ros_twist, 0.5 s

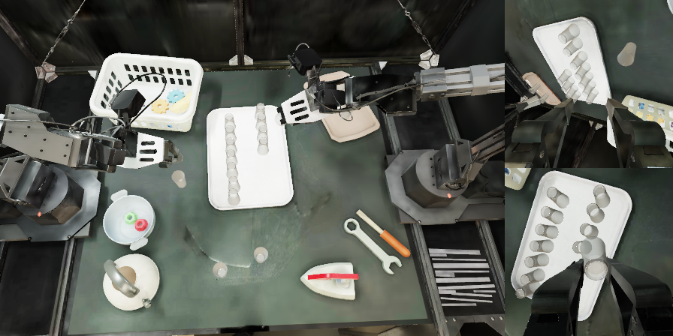R 137 -113 173, 37 39 -84, 41 -88 -23, 26. L 28 157 192, 33 -50 -80, 25 87 -43, 51. Camera -295 -3 842, 41 -2 -91, -5 -100 0

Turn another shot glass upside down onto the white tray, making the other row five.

right_twist: {linear: {x: -0.056, y: 0.054, z: -0.066}, angular: {x: -0.26, y: 0.26, z: -0.35}}
right_gripper: {position: 0.020}
left_twist: {linear: {x: -0.066, y: 0.038, z: -0.091}, angular: {x: 0.39, y: -0.11, z: 0.05}}
left_gripper: {position: 0.052}
